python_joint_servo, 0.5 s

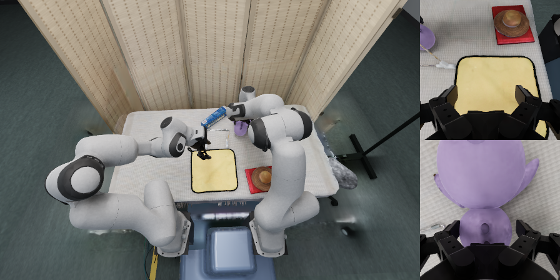R joints 15 31 -7 -110 4 141 -20, 617 -165 67, -1 -2 -100, -33 -95 2, 85. L joints 105 40 -113 -164 7 154 26, 353 55 193, 2 -57 -82, -100 -3 0, 85. Camera -172 40 1135, 53 1 -85, 0 -100 -1
right.servo_j([0.265, 0.538, -0.126, -1.929, 0.072, 2.456, -0.355])
right.gripper.move(0.085)
left.servo_j([1.836, 0.705, -1.964, -2.861, 0.121, 2.696, 0.462])
left.gripper.move(0.085)

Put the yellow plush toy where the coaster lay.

right.servo_j([0.245, 0.607, -0.108, -1.878, 0.100, 2.475, -0.369])
